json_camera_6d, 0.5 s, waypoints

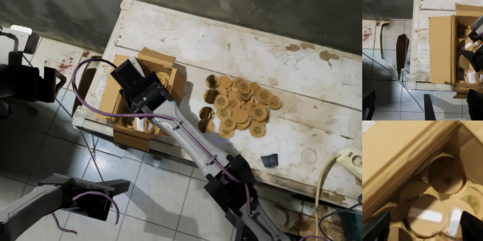R -128 -106 743, -22 -29 93, 86 -51 5, 66. L -308 -99 511, 12 -27 95, 97 23 -6, 90. Camera 787, -1 -21 -98
{"right": {"position": [-0.128, -0.106, 0.743], "rotation": [-0.459, -0.813, -0.359, 0.860, -0.508, 0.051], "gripper": 0.066}, "left": {"position": [-0.308, -0.099, 0.511], "rotation": [0.200, -0.935, -0.292, 0.972, 0.227, -0.063], "gripper": 0.090}}

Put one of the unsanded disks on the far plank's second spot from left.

{"right": {"position": [-0.131, -0.103, 0.770], "rotation": [-0.468, -0.816, -0.340, 0.855, -0.516, 0.060], "gripper": 0.067}, "left": {"position": [-0.308, -0.099, 0.511], "rotation": [0.200, -0.935, -0.292, 0.972, 0.227, -0.063], "gripper": 0.090}}
